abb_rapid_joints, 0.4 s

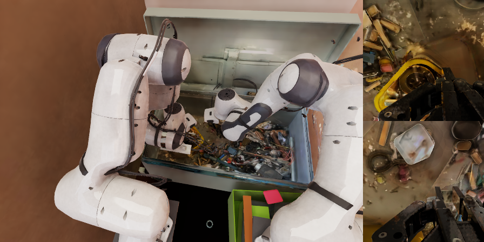R joints -3 66 22 -106 -61 158 -75, 485 9 58, -2 1 -100, -65 -76 1, 20. L joints -4 51 0 -142 1 193 -7, 382 198 83, 0 0 -100, 0 100 0, 0. Camera -51 20 1076, 49 18 -85, 19 -98 -9
T_ROB_R: MoveAbsJ [-2.7,65.9,21.7,-105.7,-61.3,158.4,-75.2], vmax, fine, tool0;
T_ROB_R: g_MoveTo 20.3;
T_ROB_L: MoveAbsJ [-4.4,51.0,-0.3,-141.6,1.0,192.7,-7.4], vmax, fine, tool0;
T_ROB_L: g_MoveTo 0.0;

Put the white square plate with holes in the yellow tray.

T_ROB_R: MoveAbsJ [-10.0,62.2,30.1,-112.1,-51.1,154.6,-74.5], vmax, fine, tool0;
T_ROB_R: g_MoveTo 0.2;
T_ROB_L: MoveAbsJ [-4.5,51.7,-0.3,-140.9,0.9,192.8,-7.5], vmax, fine, tool0;
